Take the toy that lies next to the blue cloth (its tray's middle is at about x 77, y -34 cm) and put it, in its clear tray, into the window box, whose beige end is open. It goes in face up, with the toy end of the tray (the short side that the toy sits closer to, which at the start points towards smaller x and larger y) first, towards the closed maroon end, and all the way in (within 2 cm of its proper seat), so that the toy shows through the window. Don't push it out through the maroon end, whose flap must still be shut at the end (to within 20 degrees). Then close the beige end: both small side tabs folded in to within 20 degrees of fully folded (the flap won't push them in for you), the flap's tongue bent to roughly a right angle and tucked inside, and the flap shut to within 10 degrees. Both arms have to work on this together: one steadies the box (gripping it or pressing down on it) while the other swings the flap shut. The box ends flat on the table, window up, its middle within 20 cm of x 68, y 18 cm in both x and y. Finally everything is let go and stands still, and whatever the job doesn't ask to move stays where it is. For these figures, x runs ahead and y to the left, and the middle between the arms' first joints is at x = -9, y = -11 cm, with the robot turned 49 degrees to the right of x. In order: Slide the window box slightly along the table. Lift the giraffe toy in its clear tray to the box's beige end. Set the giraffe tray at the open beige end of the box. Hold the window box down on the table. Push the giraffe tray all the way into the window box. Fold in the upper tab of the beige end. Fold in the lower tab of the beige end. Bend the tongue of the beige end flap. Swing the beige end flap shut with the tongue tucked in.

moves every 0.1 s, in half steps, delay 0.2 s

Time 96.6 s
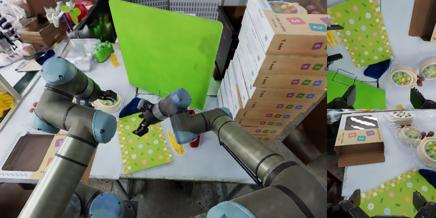C551 R460686372435575514521499598088 L429646381503589546400501505087

R532508467
R515506486
R503504497
hold
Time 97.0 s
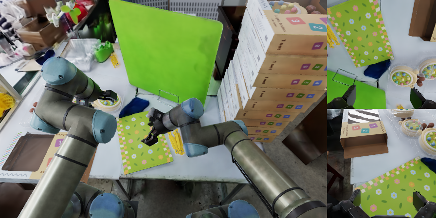C551 R470687363438577516524499597088 L429646381503589546400501505087

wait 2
L500502503
L501504511501504501500
L503510524502508504500
L502518537505512507500
L503524548506516508500
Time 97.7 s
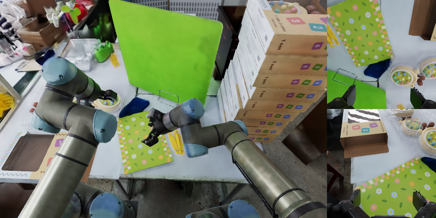C551 R470687363438577516524500597088 L429647382503588547400501506087

L502530558508520510500
L501536568508524512500
L497544572508526515500
L493550577511528518500
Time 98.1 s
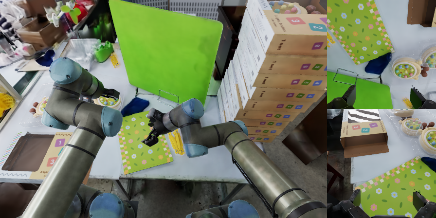C551 R470687363438577515524500597088 L430651391504586550402495517087

L489558579511530521500
L485562580513532522500
L477568579511532523500
L472572577513534525500
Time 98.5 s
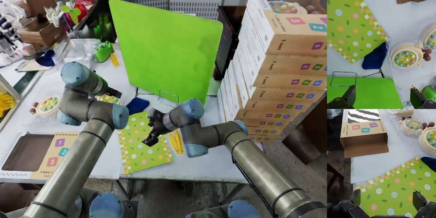C551 R470687363438577515524500597088 L429660405504583555408482534087

L467578570514534529500
L462580563516536530500
L456584555514536532500
L452584548513536533500
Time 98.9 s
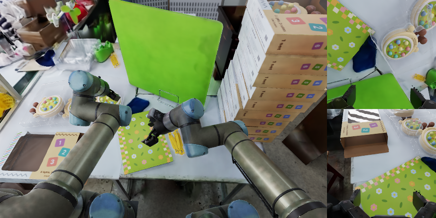C551 R470687363438577515524500597088 L424673419503578562422463550087

L450584538513534536500
L448582528515532537500
L446580519515532537500
L445578510512530538500
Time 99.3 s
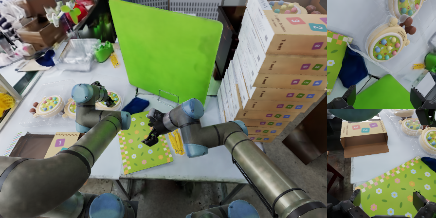C551 R470687363438577515524500597088 L415688428501573569445443561087

L445574502512528538500
L447568493512526538500
L450562487510526536500
L454556483509524535500
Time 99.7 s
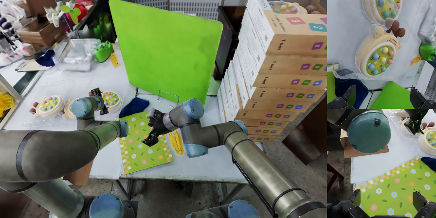C551 R470687363438577515524500597088 L405702430498566575473428563087

L456552480507520534500
L460546475506518532500
L466538475506516529500
L470532476506514527500
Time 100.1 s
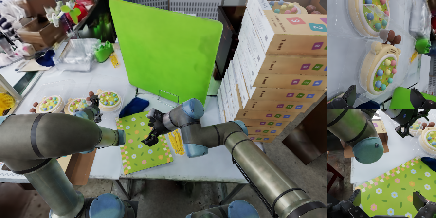C551 R470687363438577515524500597088 L397712426495561579499421561087

L476526479505512521500
L479522481504510517500
L486516485502506513500
L492510490500504508500
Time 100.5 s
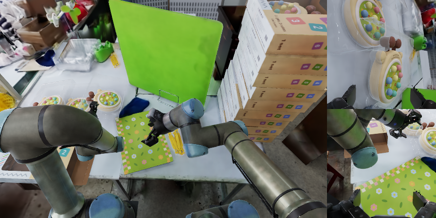C551 R470687363438577515524500597088 L391718422493556582519420557087

L496504496
hold
hold
hold
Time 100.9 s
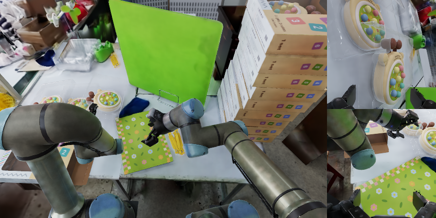C551 R470687363438577515524500597088 L390719421492556583522420556087

hold
R500498500504498501500 L495510503503500500494
R499496499507494501500 L489520509506500500494
R498492496511492502500 L486526512508502500495
R497492497511492502500 L486526512508502500500
R499492499511492502500 L485526511508502500500
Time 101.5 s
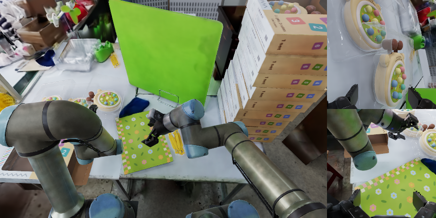C551 R470687363437576516521496598088 L388722422492553584522419554082

R499492499510492504500 L485526511507502498500
R501494499507496504500 L490518508
R499494499509496502500 L490518508506500500494
R499494499510494501500 L489520509507500501494
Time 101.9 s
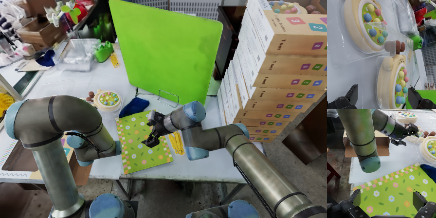C551 R469686362435574518517491598088 L386726424494550586523416550082

R497492497511492502500 L485526511508502500494
R498492496511492502500 L485526511507502498500
R499492499511492502500 L485526511507502498500
R499492499511494502500 L488524511507502501500
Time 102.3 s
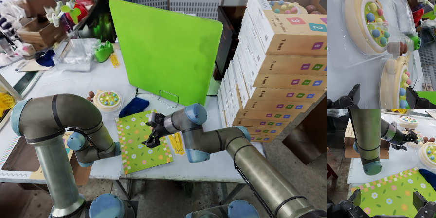C551 R469685362433571520513485598088 L384730426495546589523414546076

R499494499509496502500 L490516508
R498492496513492504500 L495510512
R497488495520486505500 L498506517
R496486496522484506500 L500506518
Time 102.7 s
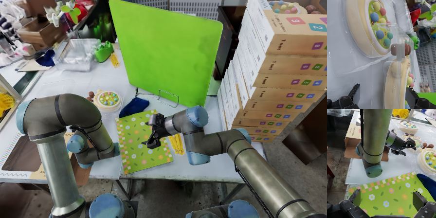C551 R469684361431569522509479597088 L382734428496543590523413543076

R496486496520486505500 L501506517
R496488496519488503500 L501504514
R497490495519488503500 L502504515
R498490496516490503500 L501504514
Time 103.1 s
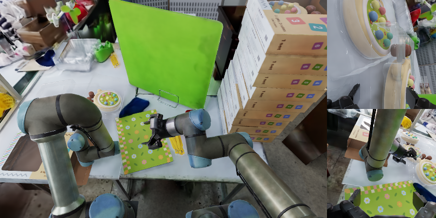C551 R468682360427564524502467595088 L382734430496543590524413543076

R498490496513490504500 L502504513
R497490497513490504500 L501504511
R497492497513492504500 L502504510
R499494499511492502500 L502504510
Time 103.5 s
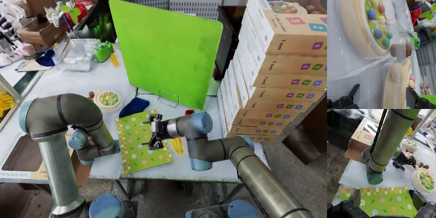C551 R467680359424561525496458591088 L382735433496543590524413543076

R499494499510494501500 L502502510
R499494499510494501500 L500502508
R499494499509496502500 L500502506
R500496497506496503500 L502502504
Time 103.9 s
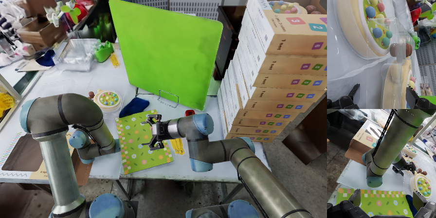C551 R467679359422558525492452587088 L382735435496543590524413543076

R500496500506496503500 L500502506
R499494499507496501500 L502502507
R499494499507496501500 L502504507
R499496499507496501500 L502502507
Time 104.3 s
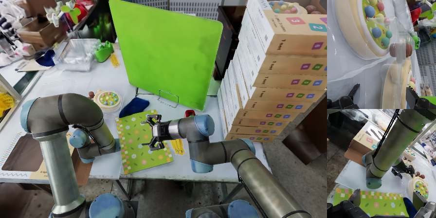C551 R467678359421556525491448585088 L382736435496543590524413543076

R499496499507494501500 L500502506
R499496499507494501500 L500502506
R500496497506496503500 L500502506
R500494500506496503500 L500502506
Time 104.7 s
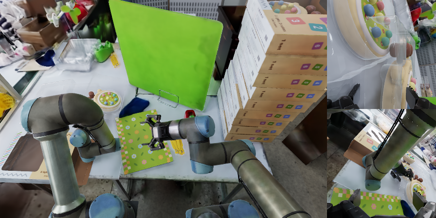C551 R466678358420554525488444582088 L382736437496543590524413543076

R500494500507496501500 L503502505
R500496500506496500500 L503502505
L502502504
hold
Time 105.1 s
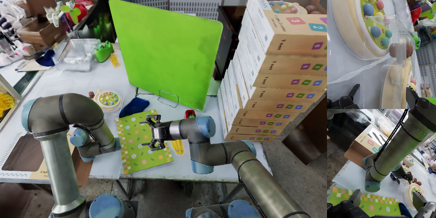C551 R466677358419553525487441580088 L382736437496543590524413543076

L500502500500500500460
L500500500500500500460
L500500500500500500460
L500504500499500499460
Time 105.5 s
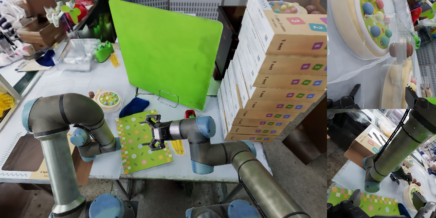C551 R466677358419552525486441579088 L382736438496543590524413542066

L500504500499500499460
L501502499499500499460
L500502497
hold
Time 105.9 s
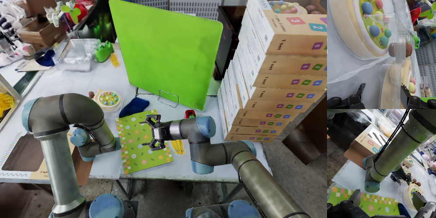C551 R466677358419552525486441579088 L382736438496542590523412542059

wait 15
R497494497509494502500 L500490497501500499490
R496490496517488505500 L500478497501500496490
R495486493522484506500 L498468496503500494490
R498492496516490503500 L500474497
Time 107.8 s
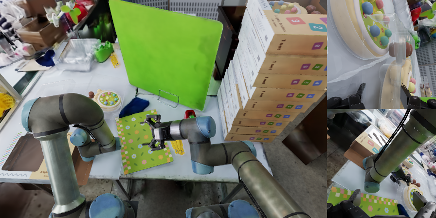C551 R466676358418551525485438577088 L382735438496543590523412542058

R496492496516490503500 L500474497503500497460
R496490496519488503500 L500470497503500494460
R494488495522484506500 L500462497503500494460
R498492496514490502500 L500474497503500497460
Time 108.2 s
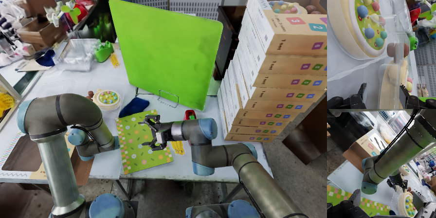C551 R465674357414546524481429568088 L382731437497542591520411542055

R497492495516490503500 L500474497503500497460
R497492495517488505500 L500470497503500494460
R494488495522484506500 L500462497504500493460
R497492497514490502500 L500472497503500497460
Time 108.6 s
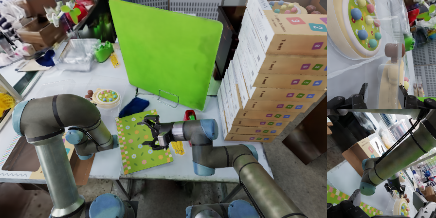C551 R464673356412541522478422558088 L382726437499541591518410541052

R496492496514490502500 L500474497503500497460
R496490496517488505500 L500470497501500496460
R495488493522484506500 L500462497504500493460
R498492496516490503500 L500472497
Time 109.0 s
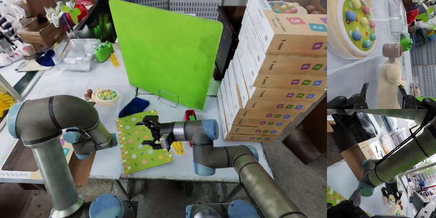C551 R464671355409537519476415547088 L382722436500540592515409540049

R498492496516490503500 L500474497504500496460
R496490496519488503500 L500472497503500497460
R494488495523484504500 L498462496503500494460
R496492496514490502500 L500472497
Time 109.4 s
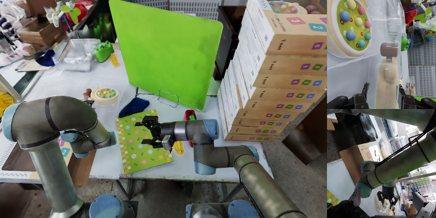C551 R463669354407532516475410535088 L382717436501539592512408538046

R497492497513490504500 L500474497503500494490
R497492497516490503500 L500474497
R496488496520486505500 L501468496504500496490
R497490495516490503500 L500470497
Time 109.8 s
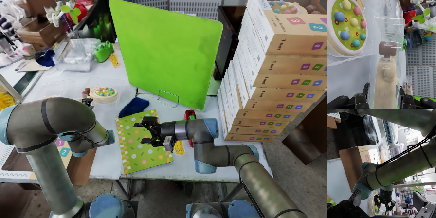C551 R462667353405528511475406522088 L382712435503538592509408538044

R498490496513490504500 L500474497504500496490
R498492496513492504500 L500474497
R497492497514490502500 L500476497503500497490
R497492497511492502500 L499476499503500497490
